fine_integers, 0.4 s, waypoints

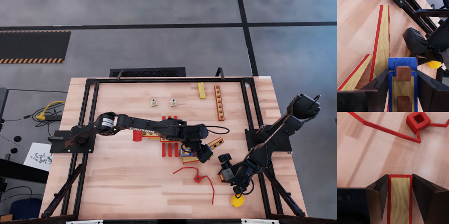R -188 -242 28, -17 47 -87, 94 34 0, 31. L -84 -154 127, -20 -65 -73, -76 -37 53, 31. Camera -301 15 1024, 42 0 -91, -1 -100 0
-18795,-24218,2843,-15435,-21965,-4155,3120,-8380,-15378,12726,21306,-11109,1724,3137

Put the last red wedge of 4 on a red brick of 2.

-18266,-22542,9799,-14066,-24151,-7957,0,-8383,-15412,12789,21287,-11102,1733,0
